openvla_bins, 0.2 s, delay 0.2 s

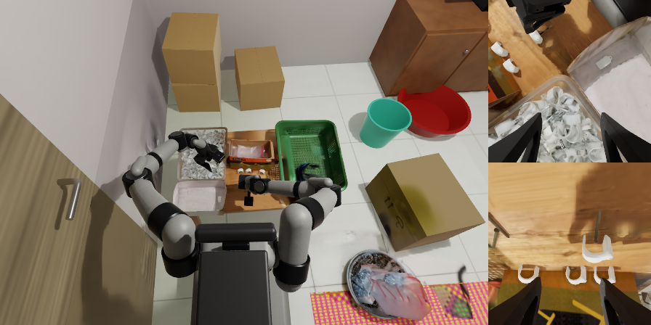R 28 92 1380, 3 -1 100, -100 -4 3, 52. L -140 15 1280, 35 66 66, -57 71 -41, 52. Camera 1292, 0 -50 -86

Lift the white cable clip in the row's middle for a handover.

139 118 136 132 135 137 148 128 128 128 128 128 128 146
